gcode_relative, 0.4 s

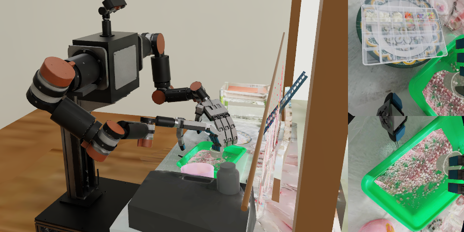R 431 10 59, 2 -24 -97, -99 -10 1, 121, tips -101 -41 148, -151 -184 137, -122 -201 135, -94 -219 132. L 461 187 69, -12 21 -97, 96 -24 -17, 145, tips -104 36 147, -160 209 124, -127 221 126, -95 235 127. Camera 942 -1679 868, -32 88 -34, 94 34 0

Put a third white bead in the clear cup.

T1 G91 G1 X-7.5 Y-8.0 Z-3.4 A0.3 B-0.2 C0.1 S134.0
T1 M100 (thumb) -0.2 3.1 0.9
T1 M100 (index) -6.7 -8.8 -4.8
T1 M100 (middle) -6.5 -9.1 -4.6
T1 M100 (ring) -6.2 -9.4 -4.6
T2 G91 G1 X0.0 Y0.0 Z0.0 A0.0 B0.0 C0.0 S144.5
